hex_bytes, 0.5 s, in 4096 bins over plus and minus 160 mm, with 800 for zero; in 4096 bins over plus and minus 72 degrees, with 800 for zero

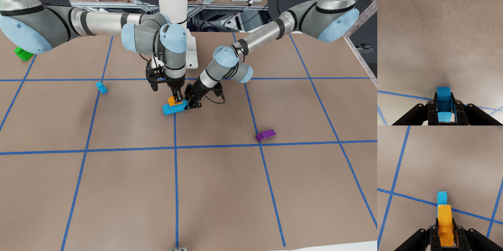R -28 606 409, 0 100 0, -30 0 95, 31. L 18 679 420, -48 86 -15, 30 0 -95, 32. Camera 703, 4 91 41, 100 -5 0

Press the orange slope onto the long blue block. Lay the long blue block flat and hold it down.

80F7DE8948008007FCD35800800800800800800D48
